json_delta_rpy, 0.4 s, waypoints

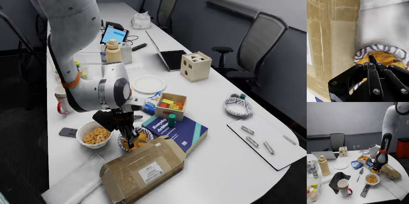R 485 26 38, -6 -25 -97, 22 94 -26, 1. Camera 100 -355 655, 65 47 -59, 60 -80 3

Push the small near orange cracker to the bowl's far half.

{"arm": {"position": {"x": 1.6, "y": 1.2, "z": -12.0}, "rotation": {"roll": -1.5, "pitch": 0.1, "yaw": -1.3}}}
